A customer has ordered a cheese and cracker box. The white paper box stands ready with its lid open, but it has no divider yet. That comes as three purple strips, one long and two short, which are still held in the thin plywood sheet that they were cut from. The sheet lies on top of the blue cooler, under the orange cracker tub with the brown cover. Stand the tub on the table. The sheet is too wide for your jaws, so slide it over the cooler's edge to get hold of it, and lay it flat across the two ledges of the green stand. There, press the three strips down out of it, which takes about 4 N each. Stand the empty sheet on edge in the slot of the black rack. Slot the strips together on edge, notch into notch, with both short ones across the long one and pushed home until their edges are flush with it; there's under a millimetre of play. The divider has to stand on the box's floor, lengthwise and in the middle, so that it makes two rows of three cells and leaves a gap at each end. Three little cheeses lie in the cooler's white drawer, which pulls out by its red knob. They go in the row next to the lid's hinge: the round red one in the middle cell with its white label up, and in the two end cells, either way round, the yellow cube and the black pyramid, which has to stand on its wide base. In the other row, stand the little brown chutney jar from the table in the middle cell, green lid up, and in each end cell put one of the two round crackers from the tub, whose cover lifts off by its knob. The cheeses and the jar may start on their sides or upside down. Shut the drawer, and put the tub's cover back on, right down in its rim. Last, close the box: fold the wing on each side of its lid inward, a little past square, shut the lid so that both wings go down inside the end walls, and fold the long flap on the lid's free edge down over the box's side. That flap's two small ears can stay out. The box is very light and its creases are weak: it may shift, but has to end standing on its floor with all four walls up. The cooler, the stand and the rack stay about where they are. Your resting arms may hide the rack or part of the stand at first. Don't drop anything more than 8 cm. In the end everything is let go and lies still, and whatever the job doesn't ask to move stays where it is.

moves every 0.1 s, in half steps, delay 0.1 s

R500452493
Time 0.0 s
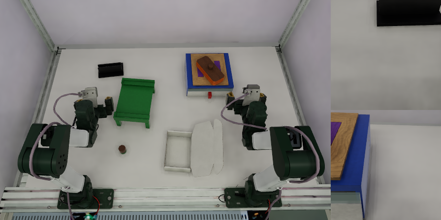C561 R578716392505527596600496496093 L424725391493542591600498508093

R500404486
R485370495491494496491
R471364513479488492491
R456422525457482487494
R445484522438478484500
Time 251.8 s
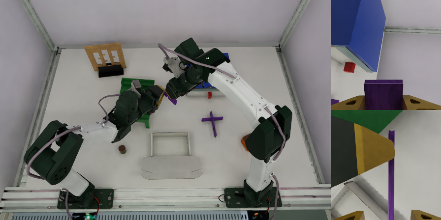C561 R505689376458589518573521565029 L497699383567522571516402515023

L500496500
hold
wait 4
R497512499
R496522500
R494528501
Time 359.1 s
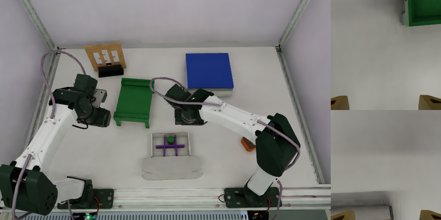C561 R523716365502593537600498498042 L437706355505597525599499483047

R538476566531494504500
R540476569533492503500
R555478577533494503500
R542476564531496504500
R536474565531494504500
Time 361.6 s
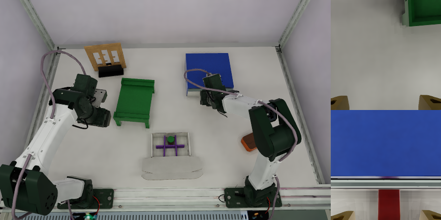C561 R547734399501580560600498500042 L437706355505597525599499483047

R493504511510498505500
R493500511510498505500
R494500509510498505500
R494500509508498505500
R494500509508498505500
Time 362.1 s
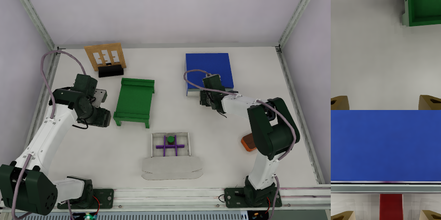C561 R547734399501579561600499500042 L437706355505597525599499483047

R494500509508498505500
R494500509508498505500
R494500509508498505500
R494498509508498505500
R494498509508498505500
R495500508508498505500
R495500508508498505500
R494500506508498505500
R494500506508498505500
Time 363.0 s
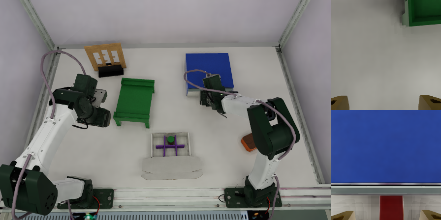C561 R547734399501579561600499500042 L437706355505597525599499483047

R494500506507498503500
R494498506507498503500
R494498506507498503500
R494498506507498503500
R494498506507498503500
R494498506507498503500
R494498506507498503500
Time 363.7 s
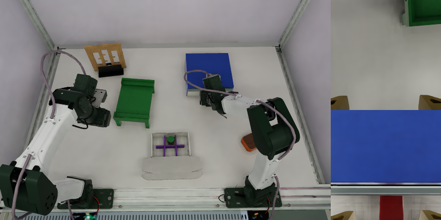C561 R547735399501578562600499500042 L437706355505597525599499483047

R494498506
R496496505
R497498502
hold
hold
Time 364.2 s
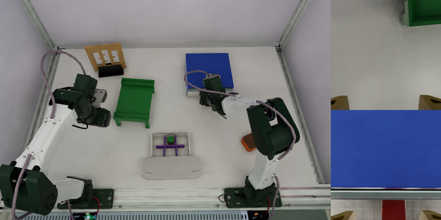C561 R546734400500577564600500500042 L437706355505597525599499483047

hold
hold
R498498501500498500494
R498498501500498500494
R498498501500500500488
R498498501500500500488
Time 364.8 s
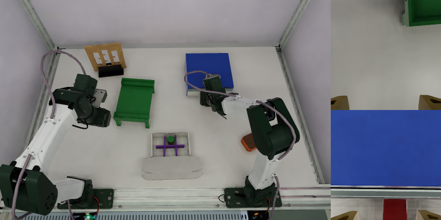C561 R546734400499577564600500501033 L437706355505597525599499483047

R498498501500500500488
R500498500500500500488
R500498500500500500488
R498498501501500502490
R493496500501498502492
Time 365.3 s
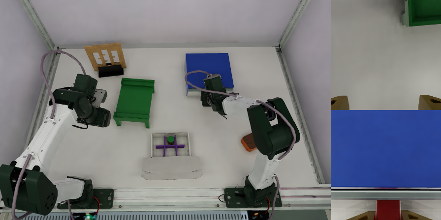C561 R547735400500577564600500500014 L437706355505597525599499483047

R493496500501498502495
R493496500501498502495
R493496500500498500504
R493496500
R493496500
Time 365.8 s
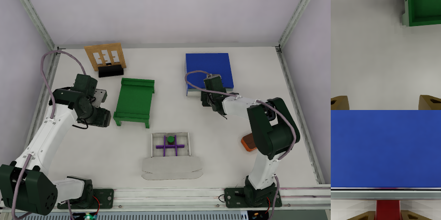C561 R547735400500577564600500500014 L437706355505597525599499483047

R493496500
R493496500
R496498500
R497496502
R498496501
R498498501
R498496501
R497496502
R497496502
R497496502
R498496501
R498496501
R498496501
R498496501
R498496501
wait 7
R498498478
R498498452
R498498428
R498498409
R498498409
R499498418
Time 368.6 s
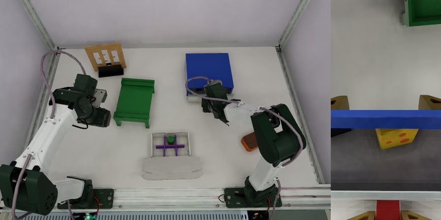C561 R547735390500577563600500500014 L437706355505597525599499483047

R498498440
R497498450
R498498454
R498498452
R498498459
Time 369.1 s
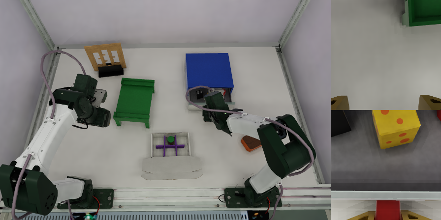C561 R547735381500577563600500500014 L437706355505597525599499483047

R498498466
R497496469
R498498466
R498498466
R498498466
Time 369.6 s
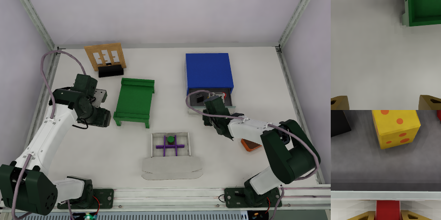C561 R547735377500577563600500500014 L437706355505597525599499483047

R498496471
R498498478
R498496482
R498496485
R498496485
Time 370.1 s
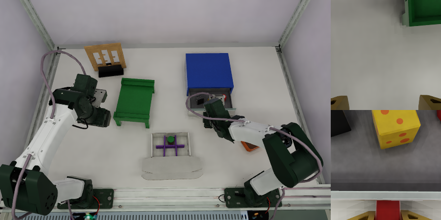C561 R547735375500578563600500500014 L437706355505597525599499483047

R498496485
R498496485
R498496489
R500496496
hold
hold
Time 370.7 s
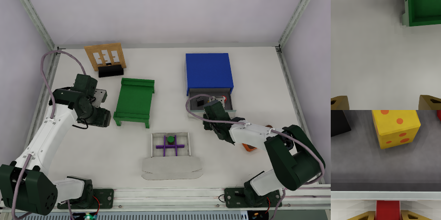C561 R547734373500578563600500500014 L437706355505597525599499483047

hold
R498496501503500501529
R499496503503500501529
R502500503501502502518
R509506504
R509508504
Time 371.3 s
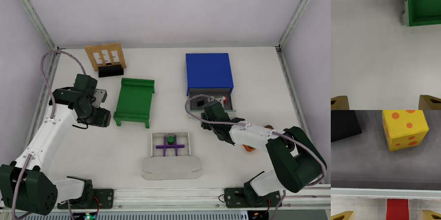C561 R546733373498577564600501502041 L437706355505597525599499483047

R509508504
R509508504
R509508504
R509508504
R509506504
R507508503
R506506501
R506506501
R507506503
R507506503
R506506501
R506506501
R506506501
R507506503
R506506501
R506506501
R506506501
R506506501
R506506501
R506506501
R506506501
R504506502
R503506501
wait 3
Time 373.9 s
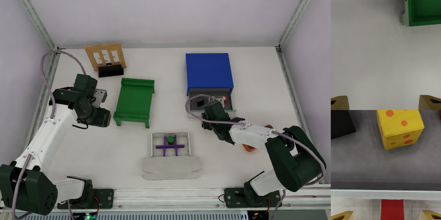C561 R547734373499577564600501501041 L437706355505597525599499483047

R499478494
R498454489
R499424498493500500500
R496398512488498500500
R494382539479498501500
R501390544468498498500
R506406541457496496500
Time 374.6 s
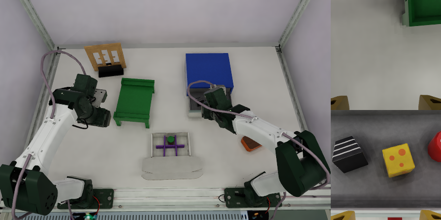C561 R545715381498579562600504498042 L437706355505597525599499483047

R506426532448492492500
R506464499454490491500
R506490472464488492500
R508512453471490492500
R506510464480490494500
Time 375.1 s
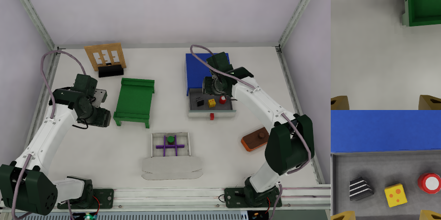C561 R546705388499589546600503498042 L437706355505597525599499483047

R503502479488492496500
R502498487492494495500
R501496490493494497500
R501496490495494496500
R499496491495494496500
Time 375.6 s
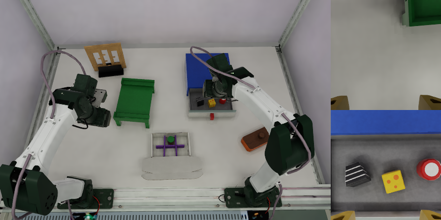C561 R546706386499590544600502498042 L437706355505597525599499483047

R499496491495494496500
R499494491495494496500
R499496491495494496500
R499496491495494496500
R499496491495494496500
R499496491495494496500
R499496491495494496500
R500494493496496498500
R498492497
R497494499
R497494499
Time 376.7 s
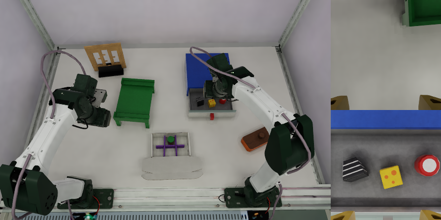C561 R547706385500591542600501500042 L437706355505597525599499483047

R497496499
R496496500
R497494502
R497494502
R497496502
R512500511497486499500
R527504521493472500500
R541506529489462497500
R544508529489456497500
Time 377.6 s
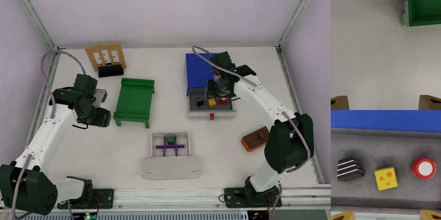C561 R552707388498592539600499507042 L437706355505597525599499483047

R537512526487450498500
R534516521485448498500
R527528516482452497500
R518536510482460497500
R510538501480468498500
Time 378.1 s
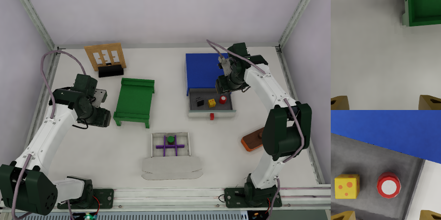C561 R560712394493595529595498531042 L437706355505597525599499483047

R502524496486478500500
R500516496488486500500
R497514495491492501500
R496516498491496501500
R497520495491498501500
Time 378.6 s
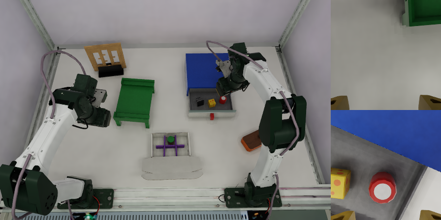C561 R561717394492597522592498540042 L437706355505597525599499483047

R497520495491498501500
R497518495491498501500
R497520495490498499500
R498514497493500500500
R498508497
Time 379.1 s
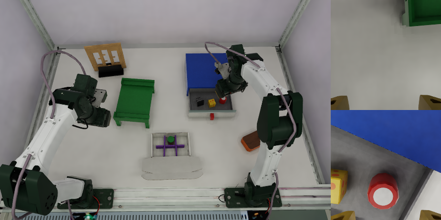C561 R561721394493598517592499540042 L437706355505597525599499483047

R497500495
R497500495
R497500495
R497500495
R498500497
R498500497
R498500497
R497500495
R498500497
R498500497
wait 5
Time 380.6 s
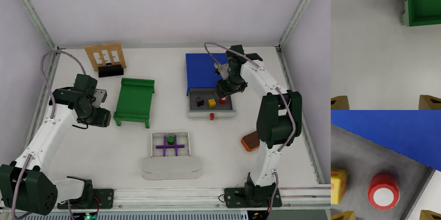C561 R561721394493598517592500540042 L437706355505597525599500483047

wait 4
R497510499
R496518498
R496526498
R497534495
R499542494
R498542497
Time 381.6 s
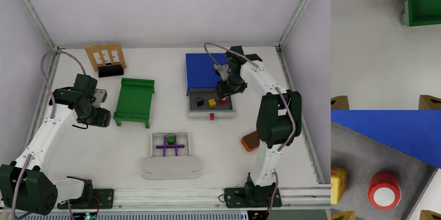C561 R561723393493599515592500540042 L437706355505597525599500483047

R497540499
R497536502
R497532502
R497530502
R498532501
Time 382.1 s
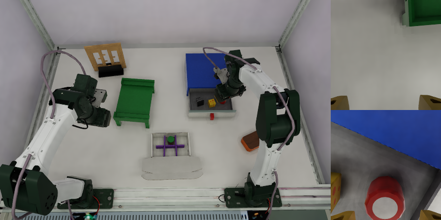C561 R561727393493599515592500540042 L437706355505597525599500483047

R497532499
R499526498
R497520499
R497516499
R498516497
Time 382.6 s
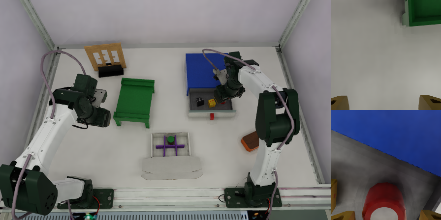C561 R561729393493599516592500540042 L437706355505597525599500483047

R498516497
R498516497
R498516497
R498516497
R498516497
R498516497
R498514497
R499508498
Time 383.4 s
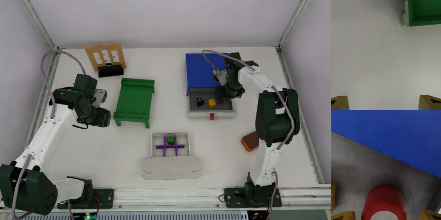C561 R561731393493599515592500540042 L437706355505597525599500483047

hold
hold
hold
hold
hold
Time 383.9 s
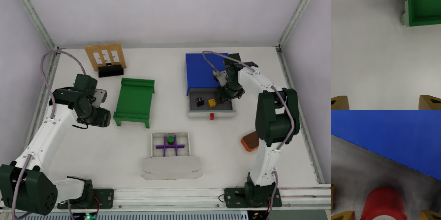C561 R561731393493598516592500540042 L437706355505597525599500483047

R499500498500500500495
R499500498500498500495
R499498498500498500490
R497498499500498500490
R497498499500498500490
R497498499500498500490
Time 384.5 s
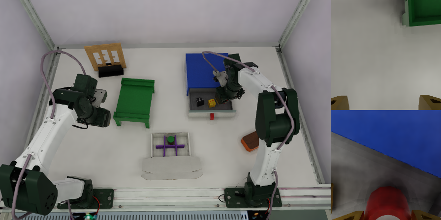C561 R561732393493599516592500539029 L437706355505597525599500483047

R498498501500500500495
R498498501500500500495
R498498501500498500495
R498498501500498500505
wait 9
R498478501
R498458501
R498416501509500504500
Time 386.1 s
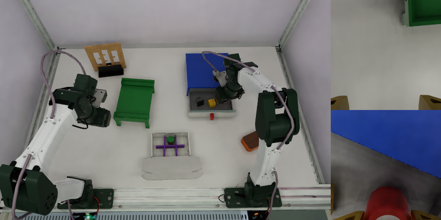C561 R561730393493598516592500540029 L437706355505597525599500483047

R499384498516500507500
R478378469519506507500
R455370446520510506500
R438400430516516507500
R439446420507520503500
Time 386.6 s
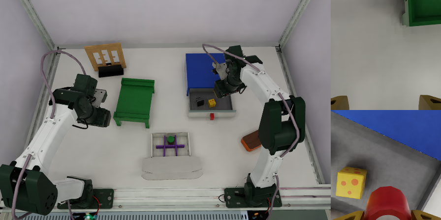C561 R552711390488596526591500541029 L437706355505597525599500483047

R453488416497526499500
R479500440496526498500
R483492447501526494500
R480480449507528496500
R468478437508528495500
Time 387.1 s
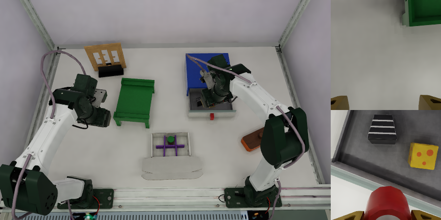C561 R541713376488597521594504535029 L437706355505597525599500483047

R478478453508524495500
R482480455508526495500
R482484452508530495500
R475484440508530495500
R483482454508526495500
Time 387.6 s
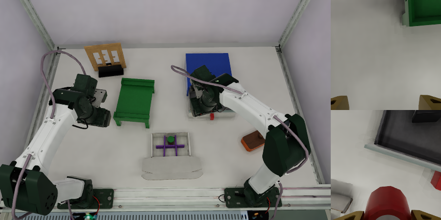C561 R528712365490597522596504529029 L437706355505597525599500483047

R487482456508528495500
R486484455508530495500
R476484446508530495500
R485484457510526496500
R487484461510528496500
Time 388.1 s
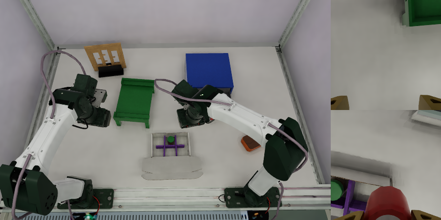C561 R518712353491597522597504523029 L437706355505597525599500483047

R485484460510530496500
R473484453510530494500
R481482465510526496500
R479486473510528496500
R476492473508530495500
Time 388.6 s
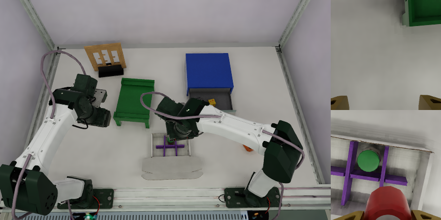C561 R509712342493597522599504514029 L437706355505597525599500483047

R471494469507528493500
R482494478508522495500
R497504492506522494500
R507514503504520495500
R505522504503518493500
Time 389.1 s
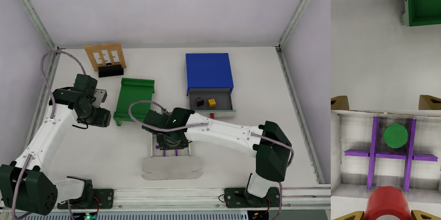C561 R503714335496598520600503506029 L437706355505597525599500483047

R503516505504514495500
R504516507502510496500
R506514510502508499500
R506516510502508499500
R508520509500508500500
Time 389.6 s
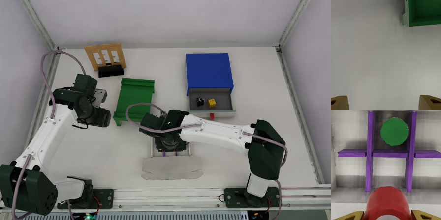C561 R502717334498598518600501504029 L437706355505597525599500483047

R511524510499508498500
R512526509499508498500
R512522509499506498500
R514516510501506497500
R515510512502508499500
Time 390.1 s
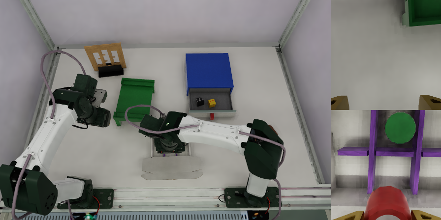C561 R501721333498599516600502504029 L437706355505597525599500483047

R516508514503508498500
R516506514503508498500
R517506513503508498500
R517506513502508496500
R517506513502508496500
R517504513502508496500
R517504513503508498500
R517504513503508498500
R517504513503508498500
R517504513503508498500
R517504513503508498500
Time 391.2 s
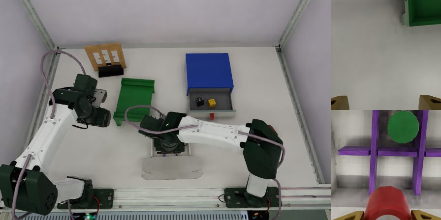C561 R501722333498599515600502504029 L437706355505597525599500483047

R516502514503506498500
R510496513504506500500
R505494508
R504494507
R504494507
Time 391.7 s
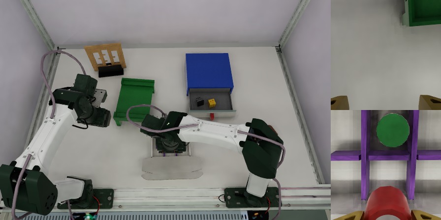C561 R502723334499599515600501501029 L437706355505597525599500483047

R504494507
R504492507
R504492507
R504492507
R504492507
R504494507
R503494505
R503494505
R503494505
R503494505
R503494505
R502494503
R501494502
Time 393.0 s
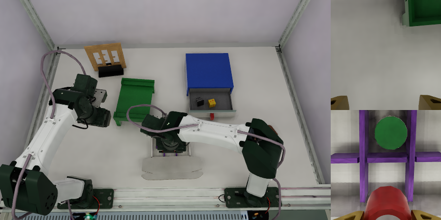C561 R503723335500599516600500501029 L437706355505597525599500483047

R501494502
R500494500
R494502501
R490508504502500503500
R490516504
R492522503
R494524501
